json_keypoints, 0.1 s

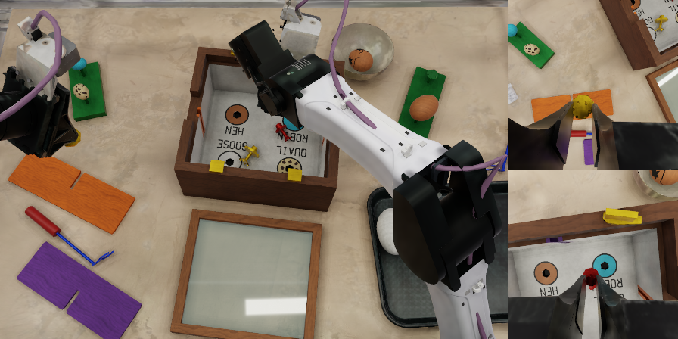R 464 -53 93, 64 -15 -76, -25 -97 -3, 13. L 349 276 211, 56 -40 -72, -58 -82 0, 22. Camera 0 2 855, 40 0 -92, -1 -100 0
{"right": {"points": [387.6, -35.5, 183.4, 468.3, -37.3, 93.1, 460.1, -68.8, 92.2]}, "left": {"points": [281.7, 323.9, 297.8, 337.3, 259.1, 210.9, 361.4, 293.1, 211.0]}}

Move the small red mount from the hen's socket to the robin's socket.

{"right": {"points": [395.0, -33.6, 182.1, 469.1, -63.8, 92.1, 459.2, -81.2, 92.0]}, "left": {"points": [282.0, 323.9, 297.6, 340.7, 263.5, 210.7, 358.5, 288.7, 210.7]}}
